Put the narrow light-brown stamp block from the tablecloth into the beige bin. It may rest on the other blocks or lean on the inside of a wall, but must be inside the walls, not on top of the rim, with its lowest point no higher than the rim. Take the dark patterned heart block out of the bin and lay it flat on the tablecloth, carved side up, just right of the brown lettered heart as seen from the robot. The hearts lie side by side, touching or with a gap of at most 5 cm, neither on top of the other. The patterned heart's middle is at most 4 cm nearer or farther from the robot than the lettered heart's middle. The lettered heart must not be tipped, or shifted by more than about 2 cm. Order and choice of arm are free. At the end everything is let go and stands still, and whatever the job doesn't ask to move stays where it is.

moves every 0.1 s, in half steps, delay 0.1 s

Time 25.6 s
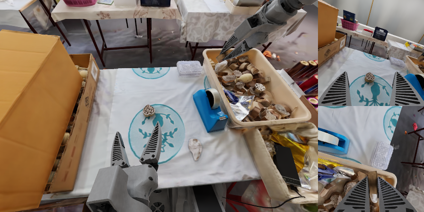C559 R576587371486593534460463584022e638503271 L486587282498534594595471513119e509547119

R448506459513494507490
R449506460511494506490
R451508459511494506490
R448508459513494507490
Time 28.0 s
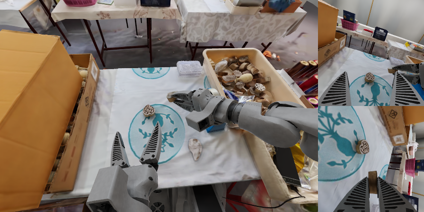C559 R518606324448560561461420545022e642532265 L486587282498534594595471513119e509547119

R465540465508496506490
R475530474506496503490
R486528486
R494528497e496530487
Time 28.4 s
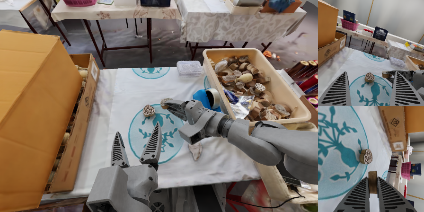C559 R512612318444555562462416540022e638539263 L486587282498534594595471513119e509547119

R497528500e500528486
R497524497
R496516499501500501490
R494510500
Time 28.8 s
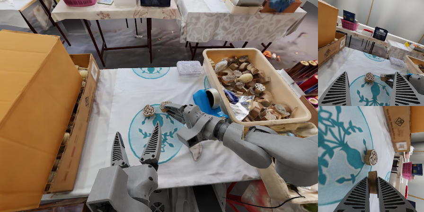C559 R512617317445555563462416539022e637544262 L486587282498534594595471513119e509547119

R497512500
R497512500
R496512499
R496510499
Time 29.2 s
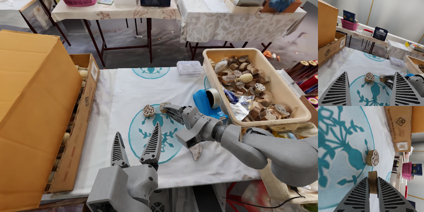C559 R512620317444554563462416539022e637545261 L486587282498534594595471513119e509547119

R497506500
hold
hold
hold
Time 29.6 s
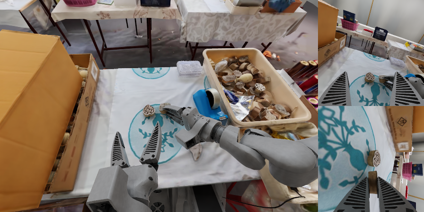C559 R511621317444554563462416539022e636546261 L486587282498534594595471513119e509547119

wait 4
R500500500501498501514
R500500500501498501513
R501502501500500500512
hold
hold
